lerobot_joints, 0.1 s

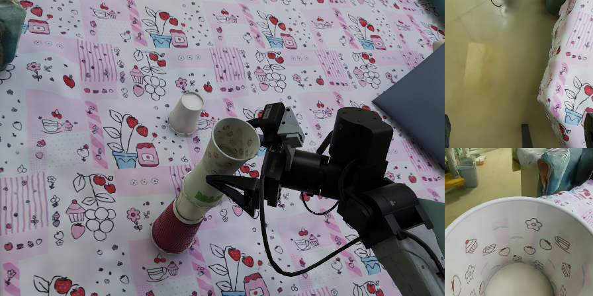R joints -8 52 54 -33 -43 -24, 281 -156 314, 72 59 -37, 64 -77 2, 97. L joints 14 76 98 -84 6 10, 269 277 322, 46 1 -89, 3 -100 0, 98. Camera 76 199 846, 32 -53 -79, -50 -80 33
{"right_j1.pos": -8.3, "right_j2.pos": 51.5, "right_j3.pos": 53.6, "right_j4.pos": -33.0, "right_j5.pos": -43.2, "right_j6.pos": -23.9, "right_grip.pos": 98, "left_j1.pos": 13.8, "left_j2.pos": 76.0, "left_j3.pos": 97.6, "left_j4.pos": -84.5, "left_j5.pos": 5.8, "left_j6.pos": 10.4, "left_grip.pos": 100}

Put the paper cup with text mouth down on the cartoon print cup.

{"right_j1.pos": -11.2, "right_j2.pos": 51.4, "right_j3.pos": 54.5, "right_j4.pos": -35.0, "right_j5.pos": -45.9, "right_j6.pos": -25.5, "right_grip.pos": 100, "left_j1.pos": 13.8, "left_j2.pos": 76.0, "left_j3.pos": 97.6, "left_j4.pos": -84.5, "left_j5.pos": 5.8, "left_j6.pos": 10.4, "left_grip.pos": 100}
